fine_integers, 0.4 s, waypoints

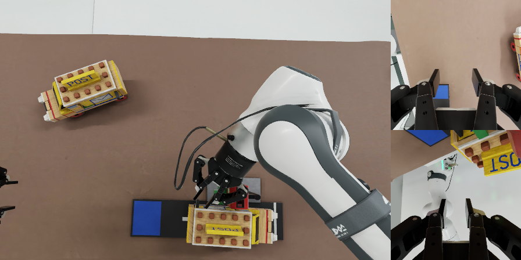R 381 -22 274, -67 46 -58, -59 -81 4, 29. L 393 410 291, 0 0 -100, 100 -2 0, 52. Camera 450 10 878, 15 -2 -99, 0 -100 2
38127,-2223,27432,-24523,8288,12821,2946,39260,41015,29101,22452,21950,-49,5201

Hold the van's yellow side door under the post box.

40317,-31,21059,-25445,4303,15999,3032,39277,41026,29107,22450,21953,-71,5192
